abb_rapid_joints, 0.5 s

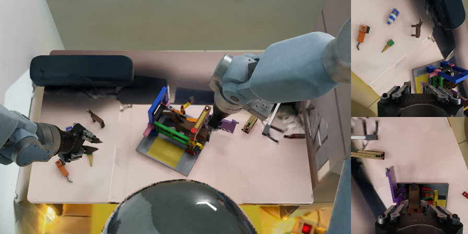R joints 55 69 -125 95 -71 23 7, 483 -138 143, 12 16 -98, -82 57 -1, 26. L joints -66 -72 149 -108 150 14 13, 447 155 174, 25 -44 -86, 64 -59 48, 21. Camera 5 8 1215, 43 -5 -90, -11 -99 0
T_ROB_R: MoveAbsJ [55.1,69.3,-125.4,95.2,-71.0,23.2,6.6], vmax, fine, tool0;
T_ROB_R: g_MoveTo 25.8;
T_ROB_L: MoveAbsJ [-65.7,-71.6,149.4,-108.1,150.2,14.2,13.2], vmax, fine, tool0;
T_ROB_L: g_MoveTo 20.5;

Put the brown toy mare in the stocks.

T_ROB_R: MoveAbsJ [60.0,71.3,-121.6,97.6,-67.4,23.4,2.1], vmax, fine, tool0;
T_ROB_R: g_MoveTo 24.8;
T_ROB_L: g_MoveTo 21.8;
